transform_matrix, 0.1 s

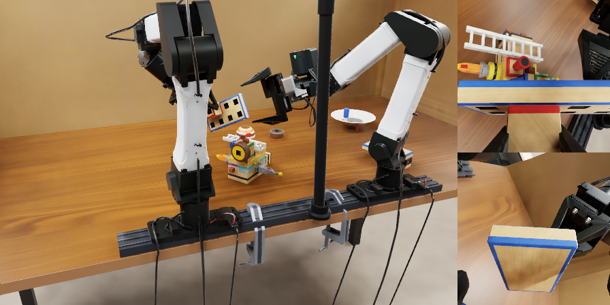R 195 45 220, -14 98 -11, 42 16 89, 95. L 220 148 211, 5 -72 -70, -71 -52 48, 31. Camera -722 420 517, 87 -30 -40, -33 -95 -1
right matrix: -0.898 0.418 -0.141 0.195 -0.079 0.163 0.983 0.045 0.434 0.894 -0.113 0.220; gripper: 0.095
left matrix: 0.706 -0.706 0.047 0.220 -0.470 -0.517 -0.716 0.148 0.530 0.484 -0.697 0.211; gripper: 0.031

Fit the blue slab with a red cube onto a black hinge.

right matrix: -0.878 0.467 -0.105 0.200 -0.029 0.167 0.985 0.060 0.478 0.868 -0.133 0.211; gripper: 0.096
left matrix: 0.706 -0.707 0.048 0.220 -0.470 -0.517 -0.715 0.148 0.530 0.482 -0.697 0.211; gripper: 0.000
